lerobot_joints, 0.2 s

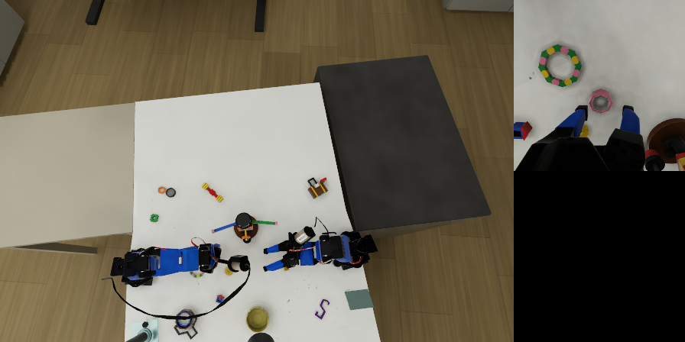R joints 14 27 74 -89 63, 1 -66 61, 3 98 -19, 86 -12 -49, 47. L joints -9 12 9 68 73, 13 92 36, 0 0 -100, 95 -31 0, 42. Camera -25 -43 894, 33 -1 -94, -8 -100 -1
{"right_j1.pos": 14.0, "right_j2.pos": 27.0, "right_j3.pos": 73.8, "right_j4.pos": -88.7, "right_j5.pos": 63.0, "right_grip.pos": 41, "left_j1.pos": -8.7, "left_j2.pos": 12.3, "left_j3.pos": 9.5, "left_j4.pos": 67.8, "left_j5.pos": 73.0, "left_grip.pos": 37}

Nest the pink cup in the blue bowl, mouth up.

{"right_j1.pos": 14.0, "right_j2.pos": 27.0, "right_j3.pos": 73.8, "right_j4.pos": -88.7, "right_j5.pos": 63.0, "right_grip.pos": 42, "left_j1.pos": -8.6, "left_j2.pos": 13.7, "left_j3.pos": 11.9, "left_j4.pos": 64.4, "left_j5.pos": 72.7, "left_grip.pos": 38}
